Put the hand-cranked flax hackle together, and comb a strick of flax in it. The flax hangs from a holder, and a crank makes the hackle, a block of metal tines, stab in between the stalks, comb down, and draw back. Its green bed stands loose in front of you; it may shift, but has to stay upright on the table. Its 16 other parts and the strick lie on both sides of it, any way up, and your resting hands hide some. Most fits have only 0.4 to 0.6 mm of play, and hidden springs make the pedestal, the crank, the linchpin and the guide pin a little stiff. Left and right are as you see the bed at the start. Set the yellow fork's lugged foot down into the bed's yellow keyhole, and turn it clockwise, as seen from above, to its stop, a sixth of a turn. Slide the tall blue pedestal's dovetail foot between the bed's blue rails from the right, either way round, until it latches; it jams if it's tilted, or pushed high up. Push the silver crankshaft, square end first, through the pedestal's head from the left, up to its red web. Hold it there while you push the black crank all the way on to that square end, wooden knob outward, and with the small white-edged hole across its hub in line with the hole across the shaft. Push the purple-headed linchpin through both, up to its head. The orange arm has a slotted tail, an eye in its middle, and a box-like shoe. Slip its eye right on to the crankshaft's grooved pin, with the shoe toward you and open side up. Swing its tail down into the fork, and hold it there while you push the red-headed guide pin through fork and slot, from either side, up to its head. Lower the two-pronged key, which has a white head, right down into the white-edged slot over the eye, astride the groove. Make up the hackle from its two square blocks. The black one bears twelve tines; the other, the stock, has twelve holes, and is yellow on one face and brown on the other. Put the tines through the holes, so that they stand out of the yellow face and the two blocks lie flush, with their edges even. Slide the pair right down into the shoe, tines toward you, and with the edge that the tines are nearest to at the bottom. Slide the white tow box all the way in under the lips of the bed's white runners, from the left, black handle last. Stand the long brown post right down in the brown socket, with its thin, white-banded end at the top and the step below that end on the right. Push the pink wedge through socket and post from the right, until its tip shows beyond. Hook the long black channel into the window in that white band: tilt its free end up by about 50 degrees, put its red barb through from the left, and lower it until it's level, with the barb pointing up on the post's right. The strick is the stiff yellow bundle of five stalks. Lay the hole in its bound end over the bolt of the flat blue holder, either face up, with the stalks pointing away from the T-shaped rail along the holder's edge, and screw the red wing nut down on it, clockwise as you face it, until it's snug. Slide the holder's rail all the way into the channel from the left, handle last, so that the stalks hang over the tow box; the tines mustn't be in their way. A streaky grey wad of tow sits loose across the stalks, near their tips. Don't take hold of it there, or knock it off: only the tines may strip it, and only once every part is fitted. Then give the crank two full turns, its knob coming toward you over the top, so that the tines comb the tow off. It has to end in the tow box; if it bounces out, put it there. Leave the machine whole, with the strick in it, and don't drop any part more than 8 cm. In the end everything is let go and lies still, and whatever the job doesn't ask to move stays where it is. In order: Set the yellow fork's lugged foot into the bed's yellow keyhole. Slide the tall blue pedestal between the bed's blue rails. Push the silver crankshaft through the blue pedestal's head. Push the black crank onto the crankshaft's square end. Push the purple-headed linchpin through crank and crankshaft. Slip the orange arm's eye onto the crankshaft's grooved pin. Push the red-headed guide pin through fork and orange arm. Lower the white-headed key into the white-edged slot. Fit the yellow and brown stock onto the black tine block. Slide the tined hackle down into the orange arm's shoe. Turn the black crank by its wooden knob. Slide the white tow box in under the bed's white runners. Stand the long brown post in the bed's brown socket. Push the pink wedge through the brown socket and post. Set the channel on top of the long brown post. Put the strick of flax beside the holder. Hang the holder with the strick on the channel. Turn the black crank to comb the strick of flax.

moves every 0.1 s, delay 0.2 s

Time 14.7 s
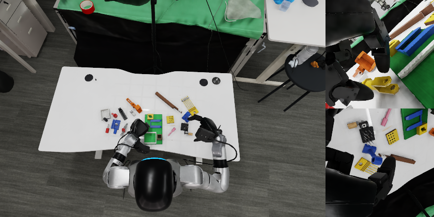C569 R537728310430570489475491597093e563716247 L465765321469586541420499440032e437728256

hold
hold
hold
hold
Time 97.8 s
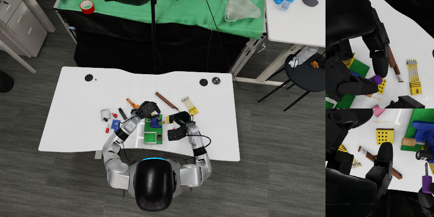C569 R516747321474596490442493581041e549727263 L493734334576560476481485403013e438715284

L500500500503496496491
L499500500507492492491
L499499500506493493491
L500496501504497497491
L501497501
hold
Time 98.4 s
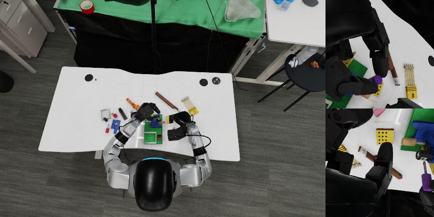C569 R516747321474596490442493581041e549727263 L492735333581557484487492401013e438718281

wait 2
L500502499
L500505498
L500506498
L500509497
L499511497
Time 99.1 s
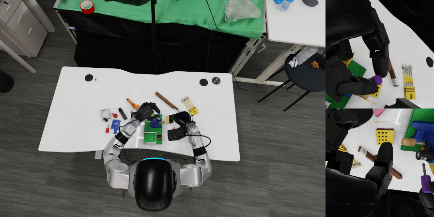C569 R516747321474596490442493581041e549727263 L493735333581556485486493401013e438718281

L499510498
L500509498
L500510497
L500510497
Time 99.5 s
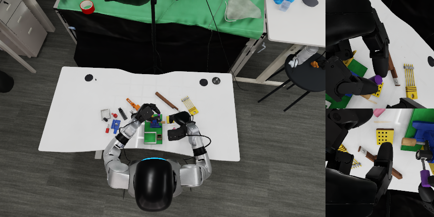C569 R516747321474596490442493581041e549727263 L493737333581556485486493401013e438719280

L499510497
L499511497
L500510497
L500510497
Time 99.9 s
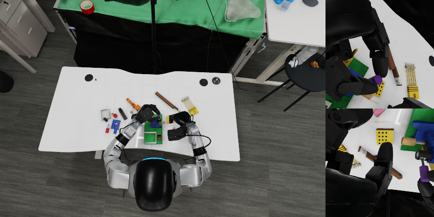C569 R516747321474596490442493581041e549727263 L492740332581557485487493401013e439720279

L500511497
L500510497
L499509497
L500505498
